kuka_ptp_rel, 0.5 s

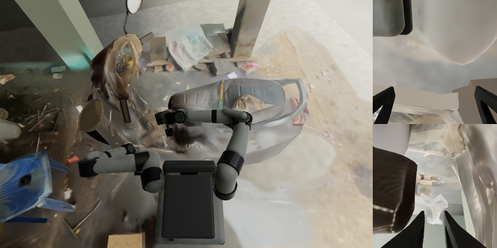R joints -78 19 -75 -113 -55 -14 -71, 400 156 -15, 57 18 -80, -32 95 -2, 22. L joints 17 106 -18 -133 -74 -34 -28, 201 330 -316, -2 0 -100, -5 100 0, 89. Camera -177 -9 975, 47 3 -88, 2 -100 -2

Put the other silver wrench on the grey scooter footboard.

R: PTP_REL {A1 14.47, A2 -15.37, A3 -8.04, A4 21.10, A5 -11.92, A6 2.66, A7 9.92}
R: GRIP(0.0)
